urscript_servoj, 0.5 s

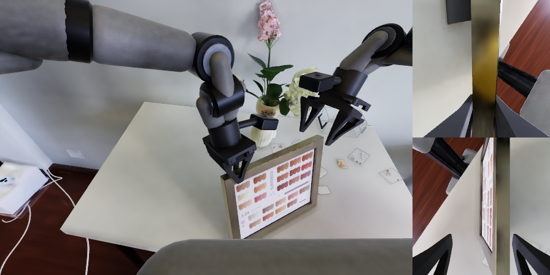R joints -73 71 -67 -109 26 2 -91, 378 -176 264, -41 35 -84, 87 44 -24, 63. L joints -89 37 -86 -113 98 62 -9, 308 -2 208, -26 -27 -93, -84 -41 36, 19. Torso joints 588. Base. Camera 65 61 574, 70 0 -72, 0 -100 0
servoj([-1.2688, 1.2433, -1.1684, -1.9082, 0.4460, 0.0397, -1.5883]) # right
rq_move(78) # right
servoj([-1.5609, 0.6406, -1.5051, -1.9652, 1.7059, 1.0862, -0.1623]) # left
rq_move(201) # left
set_torso([0.588])
set_base([0.000, 0.000, 0.0000])

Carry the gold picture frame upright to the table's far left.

servoj([-1.2816, 1.2337, -1.2689, -1.8700, 0.4351, -0.0030, -1.5280]) # right
rq_move(104) # right
servoj([-1.6572, 0.6181, -1.5827, -2.0603, 1.8780, 0.9938, 0.0825]) # left
rq_move(240) # left
set_base([0.000, 0.000, 0.0006])
